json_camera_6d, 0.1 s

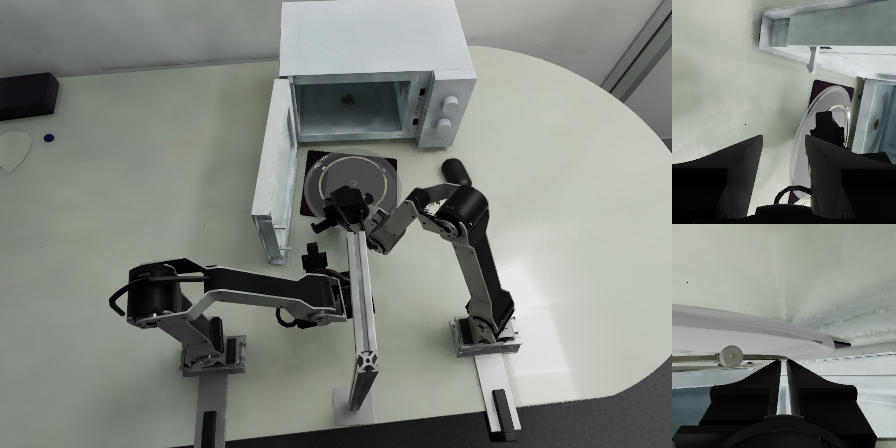R -22 -57 1043, -48 -38 79, -83 48 -28, 5. L -44 89 895, -9 -35 93, -11 -93 -35, 36. Camera 916, -1 -47 -88
{"right": {"position": [-0.022, -0.057, 1.043], "rotation": [0.270, 0.793, 0.546, -0.833, 0.476, -0.280], "gripper": 0.005}, "left": {"position": [-0.044, 0.089, 0.895], "rotation": [-0.989, 0.138, -0.045, -0.113, -0.928, -0.355], "gripper": 0.036}}

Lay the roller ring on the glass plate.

{"right": {"position": [-0.024, -0.059, 1.041], "rotation": [0.262, 0.792, 0.552, -0.834, 0.474, -0.283], "gripper": 0.000}, "left": {"position": [-0.044, 0.088, 0.895], "rotation": [-0.989, 0.138, -0.045, -0.114, -0.928, -0.355], "gripper": 0.036}}
